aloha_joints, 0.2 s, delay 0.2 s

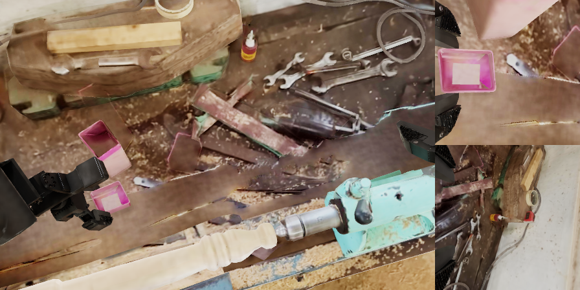R joints 16 -41 -59 -140 -28 80 58, 374 -435 373, 75 33 -57, 40 -92 -2, 82. L joints 92 142 53 -84 55 20 -26, 460 156 22, 6 -37 -93, -99 -15 0, 59. Camera 144 -26 1121, 32 -9 -94, -28 -96 0
[1.605, 2.473, 0.934, -1.468, 0.964, 0.354, -0.457, 0.72, 0.282, -0.717, -1.035, -2.451, -0.492, 1.396, 1.014, 1.00]

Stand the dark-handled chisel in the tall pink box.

[1.586, 2.457, 0.934, -1.495, 0.972, 0.371, -0.456, 0.94, 0.282, -0.717, -1.035, -2.451, -0.492, 1.396, 1.014, 1.00]
